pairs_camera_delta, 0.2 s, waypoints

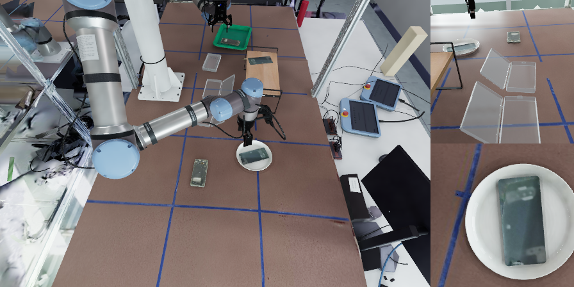R 129 -26 1014, 0 56 83, 19 81 -55, 88. L 28 -704 1369, -5 100 -2, -100 -5 8, 88. Camera 991, 1 -56 -83

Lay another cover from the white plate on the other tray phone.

R: position x=+0 y=+43 z=+19 rotation rx=+0.0 ry=-2.3 rz=-3.2 grip=-1 | L: position x=+41 y=-32 z=-65 rotation rx=-22.9 ry=-2.8 rz=+1.6 grip=-1
